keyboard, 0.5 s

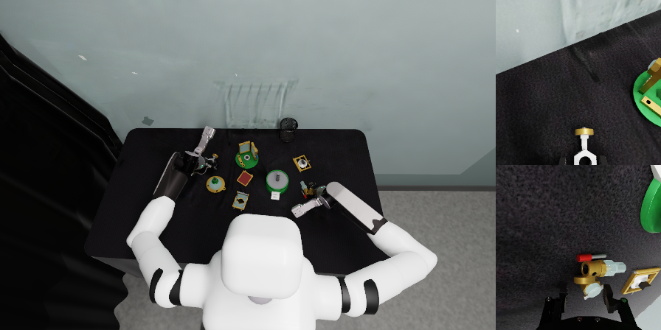R 290 1217 564, -7 88 47, -58 -42 70, 45. L -187 1213 720, 20 82 54, 91 6 -42, 44. Camera 1249, 0 87 50, 100 0 0

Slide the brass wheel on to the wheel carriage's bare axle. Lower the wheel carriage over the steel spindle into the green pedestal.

R> f6 w4 x1 L> d3 f8 w5 x1
